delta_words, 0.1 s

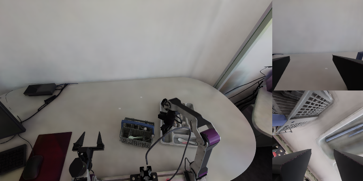R 189 800 323, -15 91 -38, 64 38 67, 44. L -269 683 271, -3 -3 100, 100 2 3, 87. Camera 906, -1 75 66, 100 2 0

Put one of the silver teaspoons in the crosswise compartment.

R left 15 up 10 away 8 tipnear 2 cw 8 tipleft 4 open 1
